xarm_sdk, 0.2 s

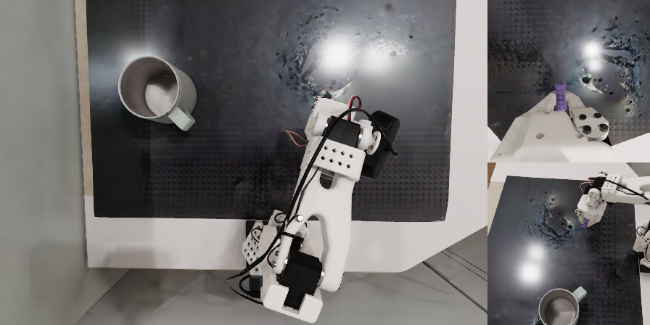R 190 -65 66, 12 -4 -99, 93 -33 13, 7. Camera 163 21 544, -8 6 -100, -1 -100 -6
arm.set_servo_cartesian([190.0, -65.5, 66.0, 172.6, 0.1, 70.5])
arm.set_gripper_position(48)

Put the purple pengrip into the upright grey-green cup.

arm.set_servo_cartesian([196.0, -35.8, 78.7, 170.7, 1.5, 86.8])
arm.set_gripper_position(0)
